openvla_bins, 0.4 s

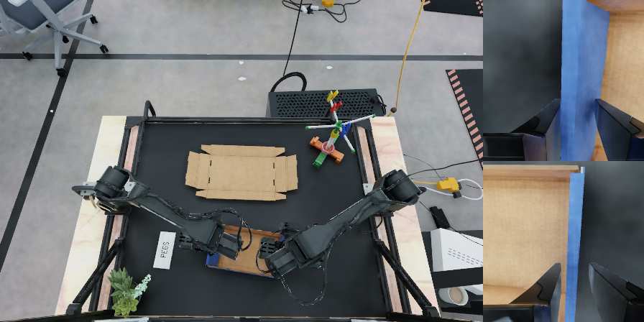R 132 301 918, -17 39 91, 98 19 10, 21. L -93 282 957, 3 42 91, 99 11 -9, 25. Camera 1025, 0 -42 -91

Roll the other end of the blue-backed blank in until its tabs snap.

128 127 125 129 123 129 67 127 129 129 128 123 130 52
